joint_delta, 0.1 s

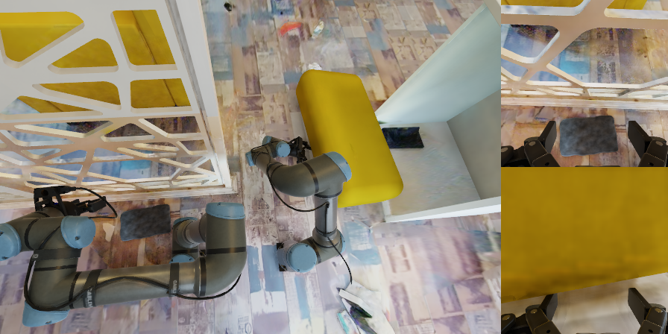R joints -73 -127 -104 -90 35 143, 532 -455 35, -19 -92 -34, -98 19 5, 87. L joints -1 -61 -102 -106 62 86, 267 517 427, 50 -1 -87, 3 -100 3, 87. Camera 71 -1 1217, 33 -6 -94, -9 -100 4

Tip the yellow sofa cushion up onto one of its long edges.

R503506481530484502501 L500500500500500500501
